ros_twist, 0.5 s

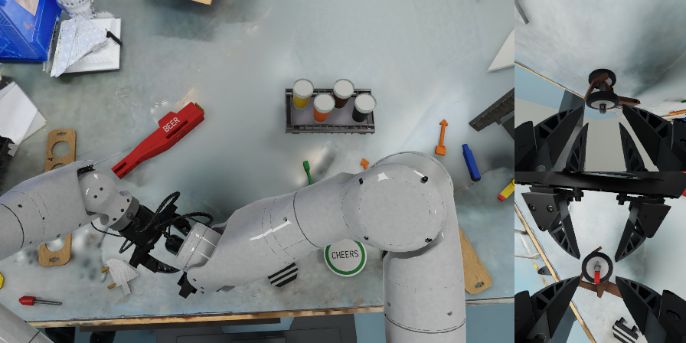R 249 117 111, 11 20 -97, 86 -52 -1, 59. L 275 161 87, -39 -58 -72, 84 -55 -1, 74. Camera 120 6 1026, 34 -2 -94, -5 -100 0

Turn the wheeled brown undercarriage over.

right_twist: {linear: {x: 0.000, y: 0.000, z: 0.000}, angular: {x: 0.00, y: 0.00, z: 0.00}}
right_gripper: {position: 0.060}
left_twist: {linear: {x: 0.015, y: 0.020, z: 0.006}, angular: {x: 0.02, y: -0.02, z: 0.10}}
left_gripper: {position: 0.076}
